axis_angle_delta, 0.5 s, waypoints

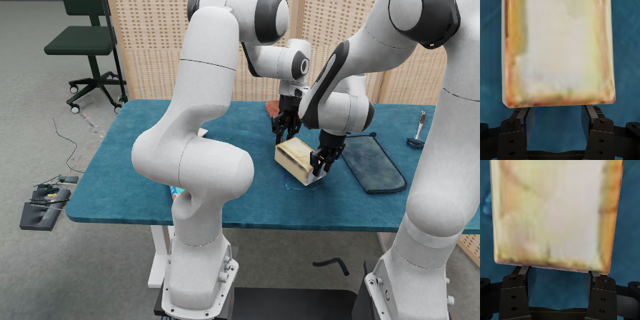R 358 -65 67, -3 11 -99, 68 -72 -10, 40. L 491 57 73, -41 7 -91, -63 70 33, 40. Camera -572 82 821, 78 9 -62, 12 -99 0

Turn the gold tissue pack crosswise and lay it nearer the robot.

right position: -3.5 -1.0 2.9; rotation: 0.10 0.02 0.99 23.1; gripper: 4.0
left position: -10.8 0.4 2.0; rotation: 0.00 0.02 1.00 25.1; gripper: 4.0
